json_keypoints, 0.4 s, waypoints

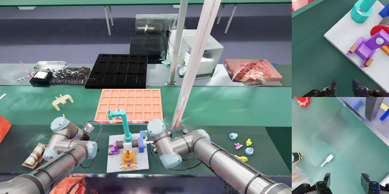R 353 -72 119, 20 -19 -96, -72 64 -28, 61. L 345 343 54, 5 -34 -94, -65 -73 23, 34. Camera -59 10 974, 68 4 -73, 5 -100 0
{"right": {"points": [328.5, -49.2, 234.5, 381.8, -97.6, 130.3, 323.8, -46.3, 108.0]}, "left": {"points": [338.9, 383.5, 166.7, 327.1, 323.4, 60.1, 362.1, 362.4, 47.7]}}

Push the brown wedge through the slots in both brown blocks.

{"right": {"points": [347.8, -157.3, 219.6, 383.4, -231.4, 123.6, 361.7, -160.6, 94.0]}, "left": {"points": [335.9, 405.5, 172.0, 333.4, 349.9, 62.4, 347.2, 399.9, 49.7]}}
